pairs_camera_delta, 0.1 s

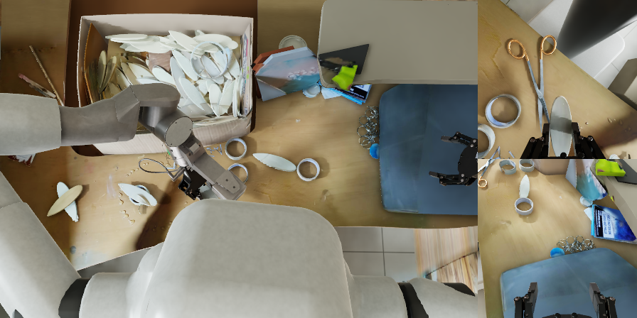R 416 -4 899, -61 -18 77, 34 -94 5, 69. L -76 69 967, 17 55 82, -69 66 -30, 28. Camera 1021, 0 -25 -97

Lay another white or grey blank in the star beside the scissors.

R: position x=+0 y=+0 z=+0 rotation rx=+0.0 ry=+0.0 rz=-0.1 grip=+1 | L: position x=+16 y=+2 z=+0 rotation rx=-1.0 ry=-2.3 rz=-7.1 grip=-28
